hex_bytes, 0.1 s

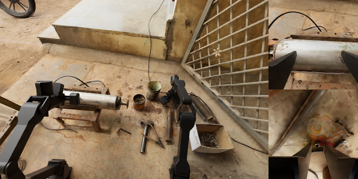R 273 850 567, -10 98 15, -82 1 -58, 23. L -365 590 420, 3 66 75, 100 0 -4, 86. Camera 863, 1 78 62, 100 -1 0

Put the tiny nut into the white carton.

8027F97FD800800800F20800800800800800800000
